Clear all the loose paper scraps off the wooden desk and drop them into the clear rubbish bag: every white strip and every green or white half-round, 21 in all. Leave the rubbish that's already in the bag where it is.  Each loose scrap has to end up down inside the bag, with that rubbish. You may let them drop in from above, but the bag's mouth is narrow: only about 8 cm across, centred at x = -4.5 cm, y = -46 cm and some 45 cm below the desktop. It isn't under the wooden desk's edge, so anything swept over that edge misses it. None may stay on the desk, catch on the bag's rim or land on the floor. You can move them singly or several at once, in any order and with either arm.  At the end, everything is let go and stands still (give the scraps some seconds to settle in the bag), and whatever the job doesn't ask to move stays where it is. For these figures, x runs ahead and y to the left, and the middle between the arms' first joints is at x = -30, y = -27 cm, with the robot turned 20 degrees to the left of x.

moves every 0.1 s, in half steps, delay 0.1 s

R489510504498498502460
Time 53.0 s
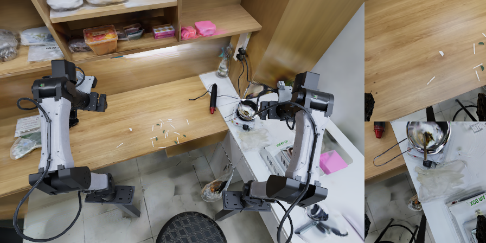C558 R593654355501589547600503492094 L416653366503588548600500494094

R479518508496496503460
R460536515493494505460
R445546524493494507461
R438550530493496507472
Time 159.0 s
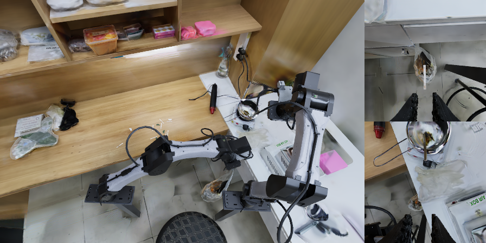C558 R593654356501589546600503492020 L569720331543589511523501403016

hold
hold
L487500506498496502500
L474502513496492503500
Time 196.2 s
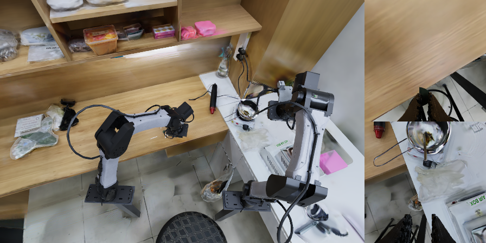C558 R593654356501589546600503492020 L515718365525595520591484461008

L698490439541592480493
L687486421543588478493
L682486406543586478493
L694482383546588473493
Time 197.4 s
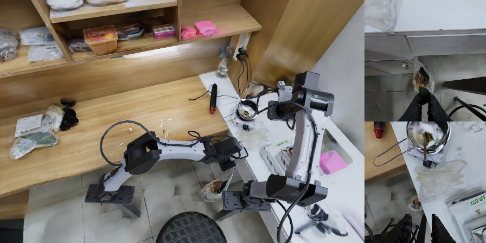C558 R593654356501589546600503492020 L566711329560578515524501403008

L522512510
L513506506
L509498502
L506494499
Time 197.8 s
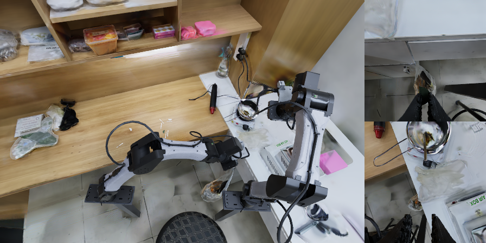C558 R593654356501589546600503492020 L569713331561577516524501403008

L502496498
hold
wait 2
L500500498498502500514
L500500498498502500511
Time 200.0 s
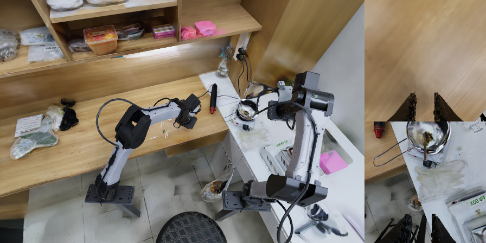C558 R593654356501589546600503492020 L505726393517596522591493459019

L327486487463438521500
L344480472463442519500
L370478469470454516500
L416478461477470510500
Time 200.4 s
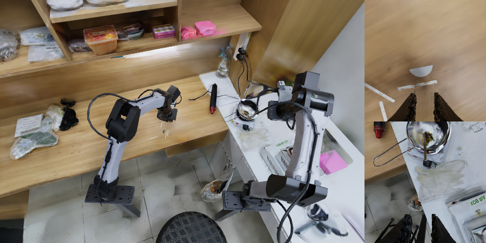C558 R593654356501589546600503492020 L483727398507599513599495486019

L461478452483486507500
L487478450487494506500
L489478453489496506500
L490478457489496506500
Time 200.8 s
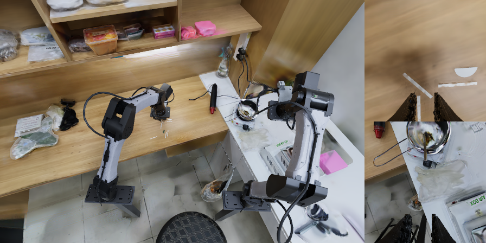C558 R593654356501589546600503492020 L479727397505599511600496492019

L490478457489496506500
L489480463491498504500
L491488471492498503500
L490498481494498503500
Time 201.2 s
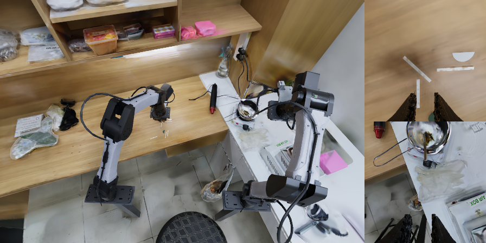C558 R593654356501589546600503492020 L478723393504600508600497493019

L494504491
L497506496
hold
hold
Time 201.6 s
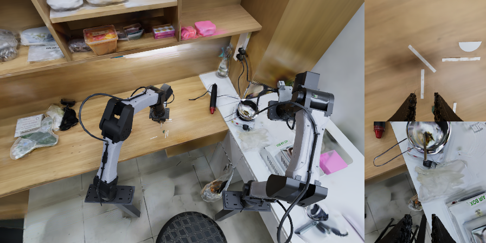C558 R593654356501589546600503492020 L477724392502600506600498494019

hold
hold
L502502502
hold
L503502504
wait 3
L500520498496502503500
L497540494491500506500
L494550491489500506500
L494560489485500507500
L492562489485500509500
L492558489487500508500
L492550491489500506500
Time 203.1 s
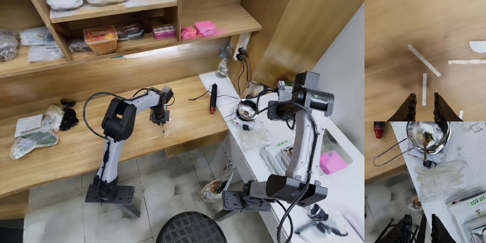C558 R593654356501589546600503492020 L476729390500600501600500494019

L494546491489500506500
L494546491489500506500
L492548491489500506500
L492546491489500506491
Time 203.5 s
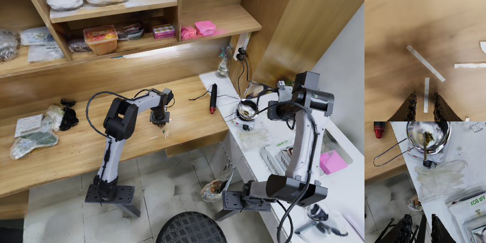C558 R593654356501589546600503492020 L476731390499600500600501494019

L492546491489500506491
L490548490489500508492
L490548490489500508500
L490548490489500508494
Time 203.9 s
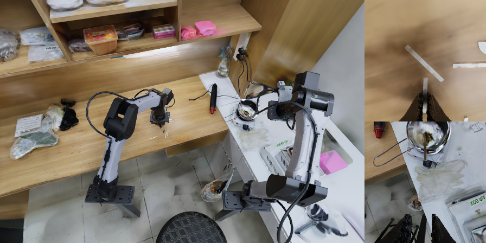C558 R593654356501589546600503492020 L476731390499600500600501494003

L492550489489500506500
L495532495492500503500
L498516500496500501500
L501494506502500500500
L504472511508500497500
L507450515513500494500
L510430519517500491500
L510434519517500491500
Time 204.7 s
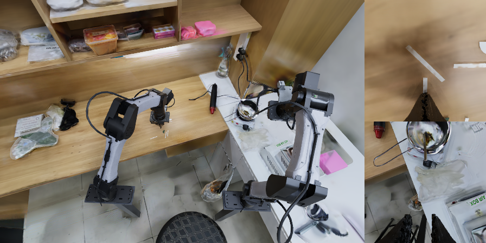C558 R593654356501589546600503492020 L476730390499600501600501494002

L507444517515500491500
L506462511509500494500
L504472509507500495500
L504474509508500497500
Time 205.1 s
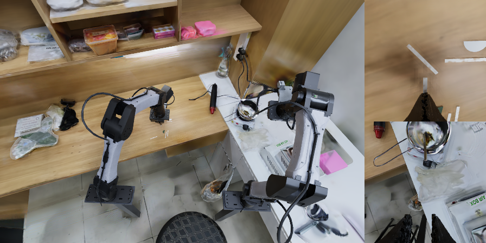C558 R593654356501589546600503492020 L477726391501600504600499494002

L504474509508500497500
L504474509508500497500
L504474509508500497500
L503476508506500497500
L503484506
L501494504
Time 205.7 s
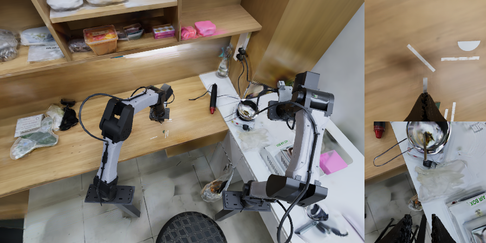C558 R593654356501589546600503492020 L477723392503600507600498494002

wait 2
L514500501502506498499
L553500499509520494499
L608500488519540490499
L673498470528562485499
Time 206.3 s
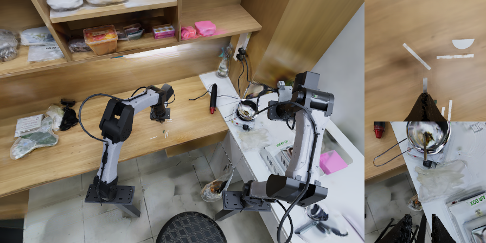C558 R593654356501589546600503492020 L482723390504600508599497488002

L726494448537582479499
L758490422544594472499
L771486393547600467499
L768484366548602465499
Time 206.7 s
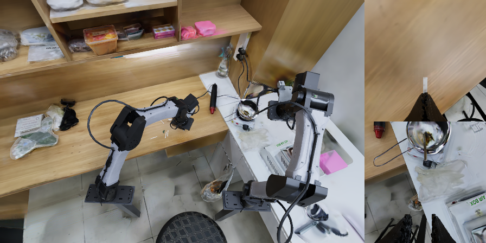C558 R593654356501589546600503492020 L521719374523595519582492443002

L754482342546598463499
L725484331544590461499
L685494336538578465499
L640502367531560470499
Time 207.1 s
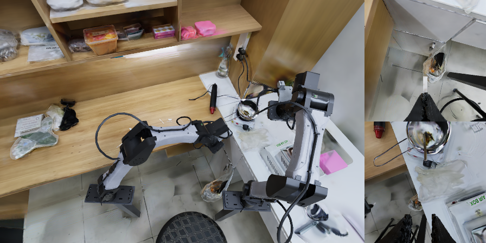C558 R593654356501589546600503492020 L557711341552584518540494409002

L597512417522540478499
L558520475516520487499
L534526510511508492499
L526530520507504495499
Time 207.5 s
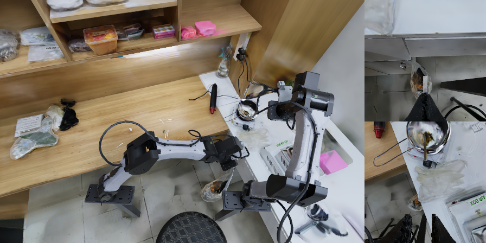C558 R593654356501589546600503492020 L566709328561578514524499403002

L522532518506502497499
L520532519
L520532519
L515530516
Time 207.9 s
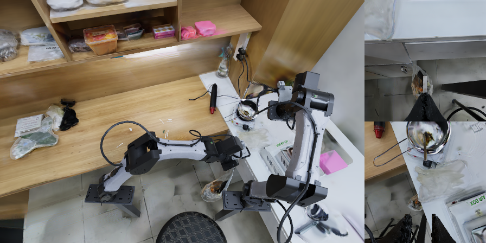C558 R593654356501589546600503492020 L568711329562578514523500403002

L508518513
L507502507
L505492503
L502494502
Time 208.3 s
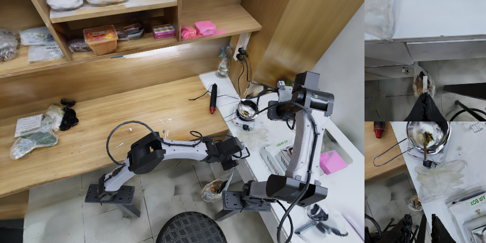C558 R593654356501589546600503492020 L569713331562577515523500403002

hold
hold
hold
L498498500500498500516
L498498500500500500516
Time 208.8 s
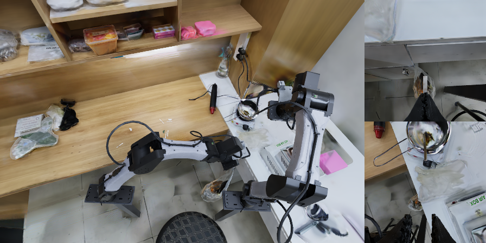C558 R593654356501589546600503492020 L569713331562577515523501403005

L498498498500500500511
hold
hold
hold
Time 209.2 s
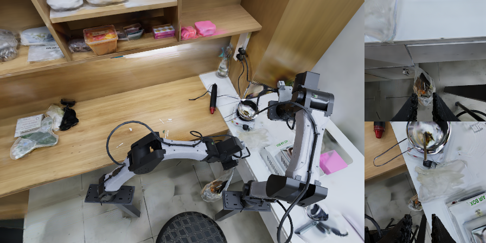C558 R593654356501589546600503492020 L569713331562577515523501403016

L488502512500498502500
L458508550504494509500
L407518604506490521500
L343530655508486535500
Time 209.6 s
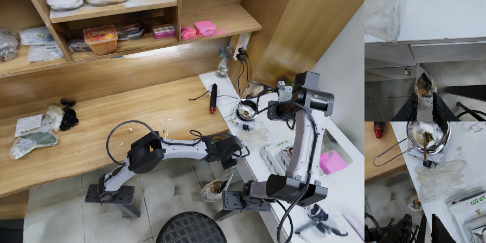C558 R593654356501589546600503492020 L566715336560578517525502403016

L279530679507484548500
L328506617503492538500
L306502594499496541500
L273510572492498546500
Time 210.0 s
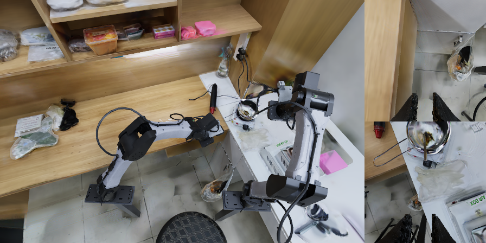C558 R593654356501589546600503492020 L538719367542586528537512408016

L213526556482498556500
L277518535482498544500
L282514507477500539500
L297512470472506536500
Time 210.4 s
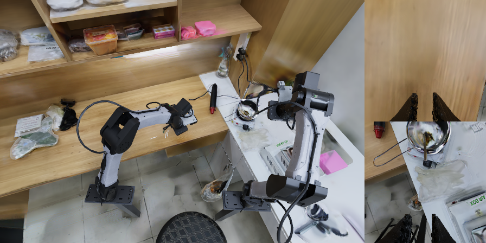C558 R593654356501589546600503492020 L500722382520594526542516411016

L289512445466506535500
L309506444465502529500
L368502443471504520500
L434500441476508513500
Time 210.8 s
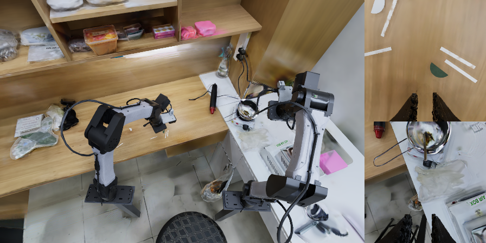C558 R593654356501589546600503492020 L471724381507598517544513411016

L473498440479510508500
L486498446483508505500
L487496450485506505500
L487496452485506505500
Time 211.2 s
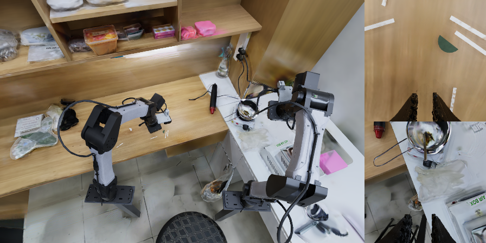C558 R593654356501589546600503492020 L469724380505599515541511410016

L489496451485506505500
L490498457486504503500
L494500467488502502500
L496502476492502499500
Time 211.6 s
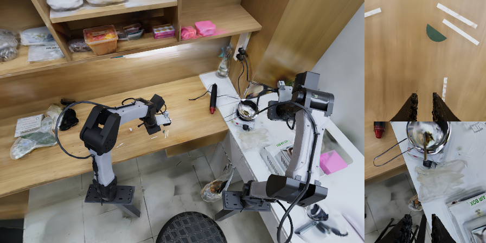C558 R593654356501589546600503492020 L468724375504599510539508408016

L500502488
L501500496
hold
L503498504
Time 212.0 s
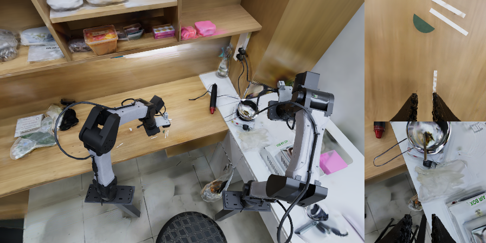C558 R593654356501589546600503492020 L468724373504600508539506408016

L501498504
L501498504
L501498504
L501498504
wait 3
L498518498494498503505
L495538493489498508505
L492548489487498508500
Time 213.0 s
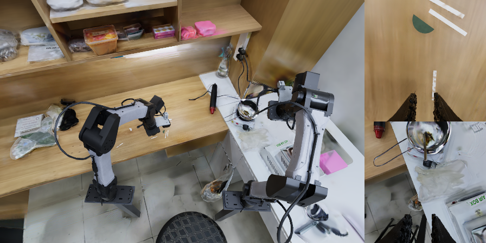C558 R593654356501589546600503492020 L468724373504600508539506408021

L491558485484498511500
L491560485484498511500
L491556485484498511500
L492548487487498508500
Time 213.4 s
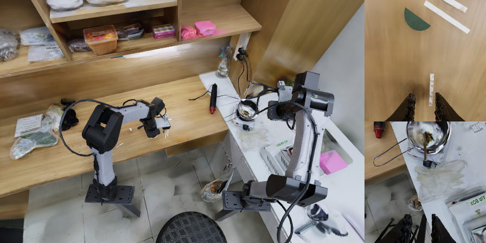C558 R593654356501589546600503492020 L467729372501600503539502408021

L492544487487498508500
L492542489489498508500
L492544487487498508500
L492542487489498508495
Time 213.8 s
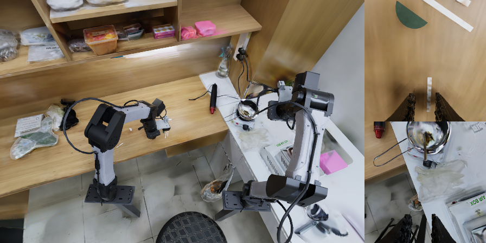C558 R593654356501589546600503492020 L466731371500600500539500408021

L492538489489498508495
L492540489489498508491
L492540487489498508494
L492540487489498508493
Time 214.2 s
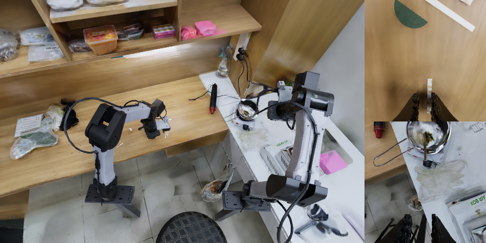C558 R593654356501589546600503492020 L466731371500600501539501408011

L492540487489498508500
L492540487489498508493
L491540485487498506500
L496528489491498504500
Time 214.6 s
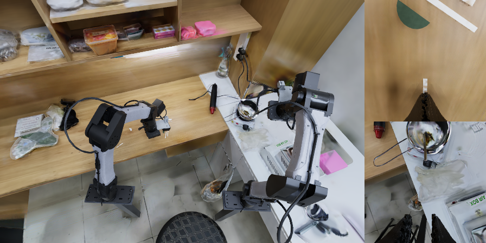C558 R593654356501589546600503492020 L466731372499600501539501408002

L499514494496498503500
L502494502502498498500
L506472509507498495499
L509452515515500491500
L514430520520498488500
L511442516516498489499
L506468509509498494500
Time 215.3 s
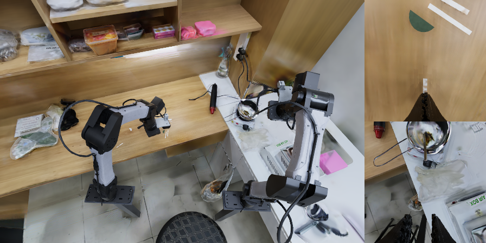C558 R593654356501589546600503492020 L468724374504600508539506408002

L502490502
L502496500
L502496500
L502496500
L502496500
L502496500
L500496500
hold
L500496502
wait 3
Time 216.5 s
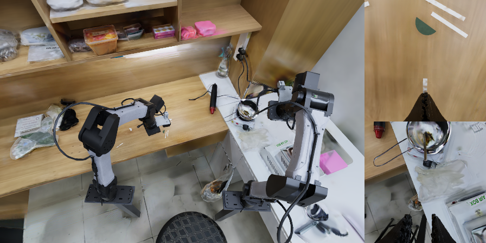C558 R593654356501589546600503492020 L468723374504599509539507408002

hold
L507496503
L523496506504498497499
L553494511507494493499
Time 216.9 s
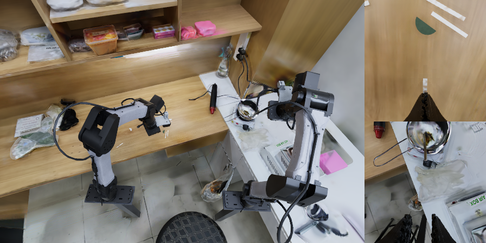C558 R593654356501589546600503492020 L468723374504600509540507408002

L586492517512490488499
L620492523515486481499
L648498520516480477499
L671508513515476471499
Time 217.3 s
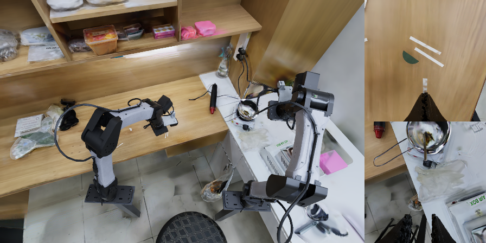C558 R593654356501589546600503492020 L484718373511598515543509410002

L691512500512472465499
L704508483509470460499
L714502469506468454499
L719496450501468449499
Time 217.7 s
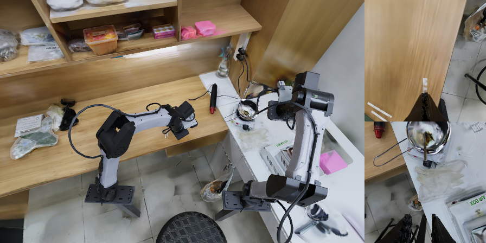C558 R593654356501589546600503492020 L514717367525595521551505414002

L714496434495468448499
L705496420488468447499
L691494410484470448499
L673494403481474453499
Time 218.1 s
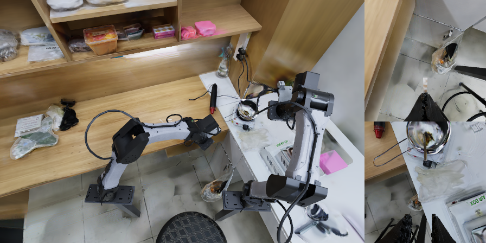C558 R593654356501589546600503492020 L544714350544588521559490420002

L654494407480476457499
L630496421481480461499
L603502440484482466499
L575508468489486476499
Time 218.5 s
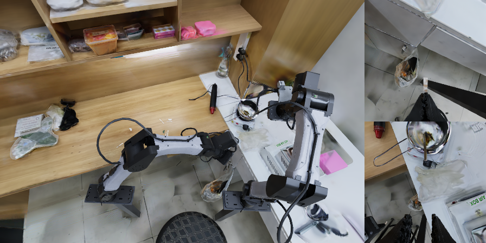C558 R593654356501589546600503492020 L562711332556581515561472426002

L556512494494490481499
L541514513497492486500
L534516518500494488499
L532516519502496489500
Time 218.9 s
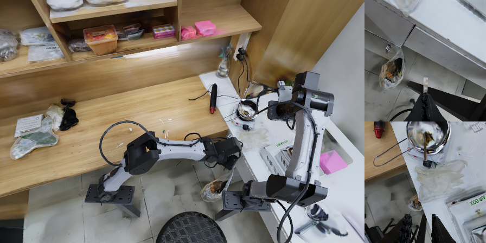C558 R593654356501589546600503492020 L565711329559580514562467429002

L532516519502496491499
L532518519504498491500
L527516515502498491500
L517508515503498493500
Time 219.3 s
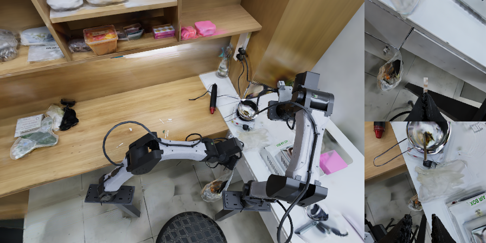C558 R593654356501589546600503492020 L567713329560579515562466429002

L512496512503498493500
L508490509503498495500
L505494503
hold
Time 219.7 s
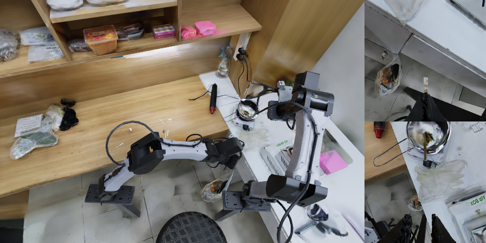C558 R593654356501589546600503492020 L569713331562577515562465430002

hold
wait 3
L498500500500500502516
L498502500500500502516
L498502498500500502511
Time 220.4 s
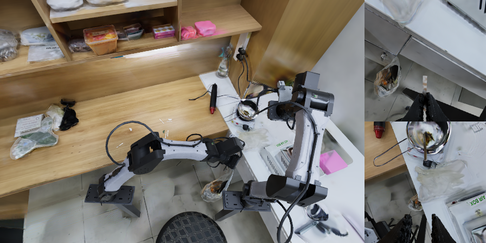C558 R593654356501589546600503492020 L570712331563576516561464430016

L496506499
L496506499
L496506499
L496506499
